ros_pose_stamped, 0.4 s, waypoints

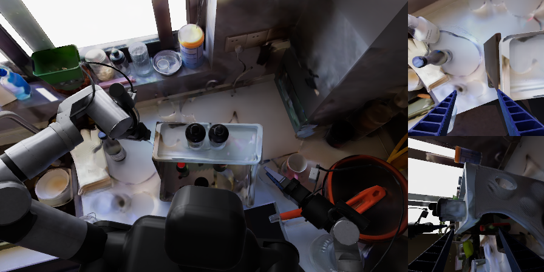R 293 -222 295, 67 71 -21, 2 -30 -95, 73. L 343 231 357, 20 -2 -98, -3 -100 2, 68. Camera 29 -17 1215, 37 2 -93, 10 -99 2
right_pose: {position: {x: 0.2930, y: -0.2218, z: 0.2950}, orientation: {x: -0.749, y: 0.206, z: -0.297, w: 0.555}}
right_gripper: {position: 0.0730}
left_pose: {position: {x: 0.3432, y: 0.2309, z: 0.3567}, orientation: {x: 0.995, y: -0.015, z: 0.101, w: 0.009}}
left_gripper: {position: 0.0677}

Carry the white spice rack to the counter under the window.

right_pose: {position: {x: 0.2793, y: -0.1946, z: 0.2906}, orientation: {x: -0.652, y: 0.274, z: -0.273, w: 0.652}}
right_gripper: {position: 0.0672}
left_pose: {position: {x: 0.3318, y: 0.1687, z: 0.3499}, orientation: {x: 0.998, y: 0.030, z: 0.050, w: 0.001}}
left_gripper: {position: 0.0626}
